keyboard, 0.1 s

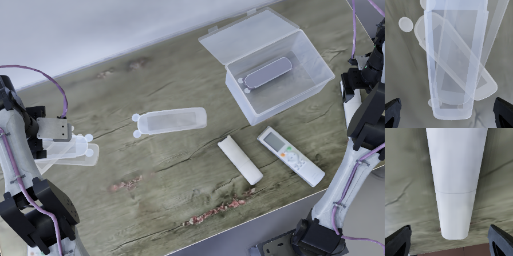R 453 980 411, 0 97 -25, 100 0 0, 70. L -394 967 289, -2 100 1, 14 1 -99, 82. Camera 1047, 0 95 32, 100 0 0

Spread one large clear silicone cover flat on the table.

R> x1 L> s1 x1
